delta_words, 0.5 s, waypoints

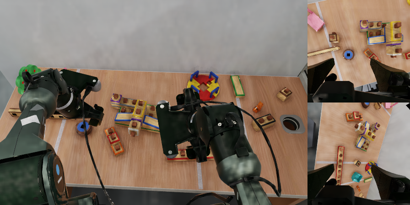R 84 542 314, -10 89 45, -17 -46 87, 99. L -207 601 382, 9 96 26, 95 0 -31, 99. Camera 712, 0 81 58, 100 0 0

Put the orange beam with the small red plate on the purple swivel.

R right 9 down 28 near 5 cw 2 tipright 1 open 1 L right 39 down 22 near 17 tipnear 1 cw 24 open 1
